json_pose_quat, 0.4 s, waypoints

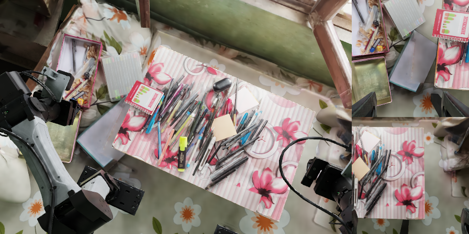R 270 -269 398, 45 3 -89, 2 -100 -2, 98. L 182 411 270, 40 0 -92, 10 -99 4, 60. Camera 111 49 1126, 18 8 -98, 40 -92 0
{"right": {"position": [0.270, -0.269, 0.398], "rotation": [0.011, -0.973, -0.010, -0.232], "gripper": 0.098}, "left": {"position": [0.182, 0.411, 0.270], "rotation": [0.009, 0.978, 0.055, 0.202], "gripper": 0.060}}

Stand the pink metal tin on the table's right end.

{"left": {"position": [0.136, 0.495, 0.180], "rotation": [-0.046, 0.974, 0.048, 0.218], "gripper": 0.049}}
